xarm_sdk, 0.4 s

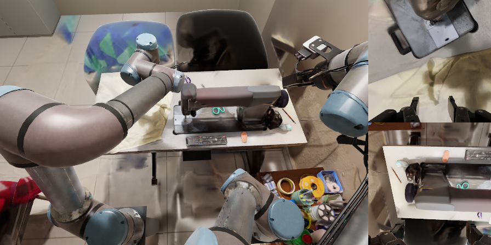R 371 -336 425, 49 -2 -87, 0 100 -2, 88. L 596 147 116, 0 0 -100, -87 50 0, 46. Camera 2 41 889, 48 -3 -88, -5 -100 0
right.set_servo_cartesian([371.1, -336.4, 425.3, -178.7, 29.3, -179.3])
right.set_gripper_position(850)
left.set_servo_cartesian([595.6, 147.4, 115.7, 179.9, 0.2, -119.8])
left.set_gripper_position(447)

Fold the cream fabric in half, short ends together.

left.set_servo_cartesian([451.9, 229.5, 97.1, 179.9, 0.2, -94.0])
left.set_gripper_position(442)
